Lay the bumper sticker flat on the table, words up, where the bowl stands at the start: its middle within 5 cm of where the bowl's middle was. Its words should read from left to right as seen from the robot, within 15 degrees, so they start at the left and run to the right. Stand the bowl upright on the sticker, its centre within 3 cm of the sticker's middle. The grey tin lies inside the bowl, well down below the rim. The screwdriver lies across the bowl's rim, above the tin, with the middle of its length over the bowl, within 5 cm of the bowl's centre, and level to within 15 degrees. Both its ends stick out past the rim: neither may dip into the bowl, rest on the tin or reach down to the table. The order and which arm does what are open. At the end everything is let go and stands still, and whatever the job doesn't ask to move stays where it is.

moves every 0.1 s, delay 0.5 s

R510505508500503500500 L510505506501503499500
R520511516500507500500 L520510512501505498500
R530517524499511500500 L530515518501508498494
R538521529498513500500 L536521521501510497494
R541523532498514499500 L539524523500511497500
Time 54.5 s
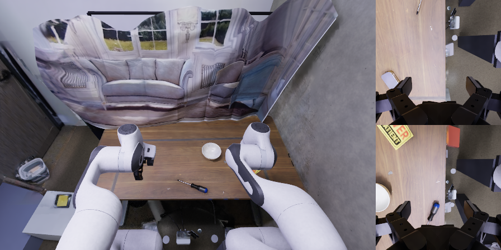C547 R570711365498600500502500400085e574625247 L445709360498600500500500400085e449626241

R533519526498511499500 L529520518500508497500
R532519526497511499500 L529520519500508497500
R533518527498512498500 L530519521500509497500
R537519530498513498500 L535519524501510496500
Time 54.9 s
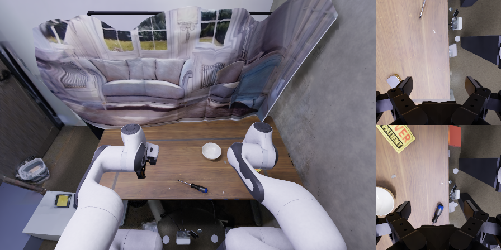C547 R574712369497600502497501400085e574624250 L450710363499600503496503400081e448626243

R533517525498511498500 L530517520500509497500
R534519526498511499500 L532518521500509497492
R536520528498512498500 L533519522500510497492
R539521530498513498500 L537520525500511496495
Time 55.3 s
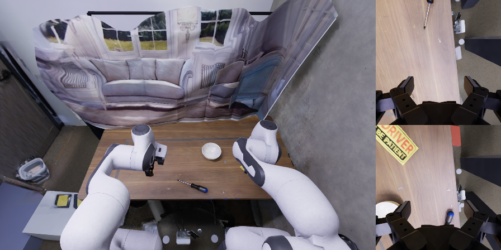C547 R582718376496600501486500401085e573620261 L459715369501600505488505401079e447623250

R533519525498511498500 L531518521500509497500
R534520526497511499500 L532519522500509497500
R535521528497512499500 L533520523500509497500
R538522531498513499500 L537521525501511497500
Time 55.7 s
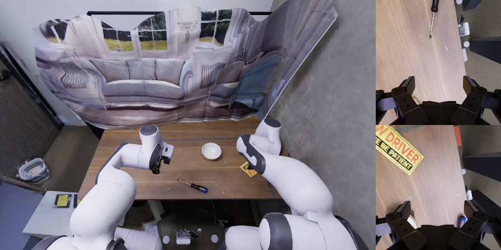C547 R591722383497600501476500403085e574618272 L467719374503600507480507402073e447620257

R532519527498511499500 L531518521500509497500
R533520528498511499500 L533520522500509497492
R533521529499512500500 L534520523501509497492
R536522532499514500500 L537522526502510497495
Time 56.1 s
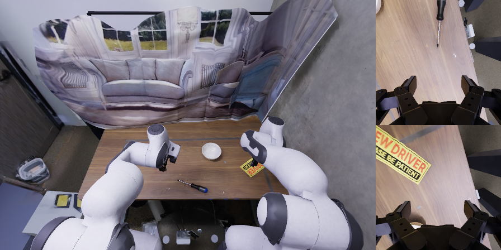C547 R599727391497600500465499406085e576618283 L475724380505599509471510405071e448619266

R530520527499512500500 L531519521501509497500
R531521528499512501500 L533520522501509498500
R532522530499513501500 L534521523501510497500
R535523533499514501500 L538522526501511497500
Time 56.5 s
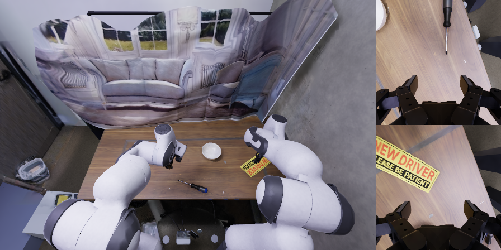C547 R608731398498600500456499410085e578619294 L484728386508599510463512408065e449618275

R530520528499512501500 L532520522501509498500
R532521529499512501500 L533521523501509498492
R533522530499513501500 L534522524502509498492
R536523533499514501500 L537523526502510497495
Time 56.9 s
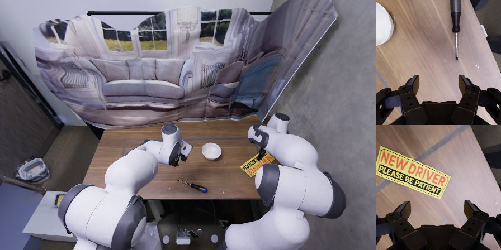C547 R616736405499600499447499415085e581621304 L492732392510599513456516412063e452618284

R530520528499512501500 L531521522501509498500
R531522528499512501500 L534522523501509498500
R531522529499512501500 L536523525502510498500
R534523531499514501500 L541524528503511498500
